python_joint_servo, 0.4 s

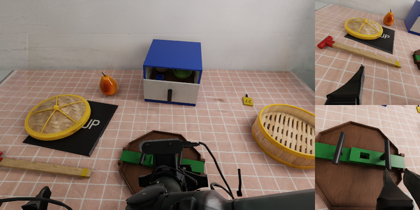R joints 75 111 -68 -51 69 102, 246 -23 84, 66 -28 -69, -13 -96 27, 27. L joints 1 0 1 1 26 -12, 171 305 114, 92 3 -40, 11 -98 17, 100. Camera 15 33 510, 74 -1 -67, -1 -100 1
right.servo_j([1.301, 1.942, -1.195, -0.891, 1.207, 1.787])
right.gripper.move(0.027)
left.servo_j([0.019, 0.000, 0.017, 0.019, 0.460, -0.211])
left.gripper.move(0.100)

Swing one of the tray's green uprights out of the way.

right.servo_j([1.234, 1.984, -1.161, -0.946, 1.121, 1.813])
